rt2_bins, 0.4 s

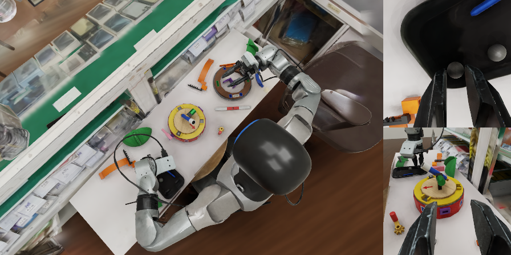R 262 -178 160, 21 96 -16, 98 -21 0, 31. L 216 232 26, 0 1 -100, -93 37 0, 15. Camera 82 155 919, 18 -16 -97, -67 -74 0

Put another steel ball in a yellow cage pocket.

0 128 128 128 128 128 128 157 129 127 140 128 128 128 255
